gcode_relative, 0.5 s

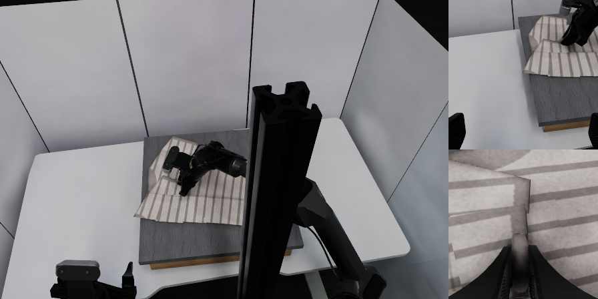R 437 86 124, 32 39 -86, 89 -44 13, 12. L 111 269 285, 87 -16 -46, -19 -98 -2, 99. Camera -258 74 1049, 65 -11 -75, -17 -99 0

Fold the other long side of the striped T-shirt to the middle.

T1 G91 G1 X3.8 Y-0.8 Z-10.1 A-0.5 B0.1 C-0.8 S0.0
